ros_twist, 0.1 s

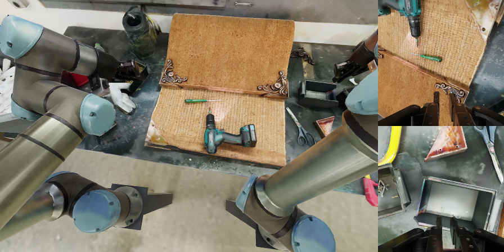R 601 -552 141, -2 1 -100, -9 100 1, 14. L 434 245 299, 38 -40 -84, -11 88 -47, 16. Camera 85 3 767, 36 9 -93, 11 -99 -6

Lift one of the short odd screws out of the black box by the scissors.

right_twist: {linear: {x: 0.000, y: 0.000, z: 0.000}, angular: {x: 0.00, y: 0.00, z: 0.00}}
right_gripper: {position: 0.015}
left_twist: {linear: {x: -0.046, y: -0.129, z: -0.151}, angular: {x: -0.73, y: 0.39, z: 0.05}}
left_gripper: {position: 0.017}
